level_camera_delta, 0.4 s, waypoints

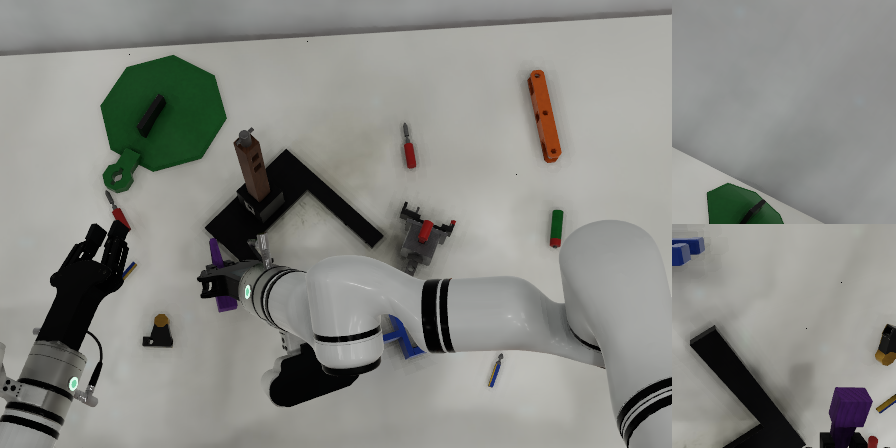R -135 957 235, -44 83 34, -88 -33 -33, 15. L -251 877 255, 23 25 94, 84 -54 -6, 28. Camera 1038, 0 96 29, 100 0 0

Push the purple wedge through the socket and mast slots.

R517480500492522511485 L538502461483510483499
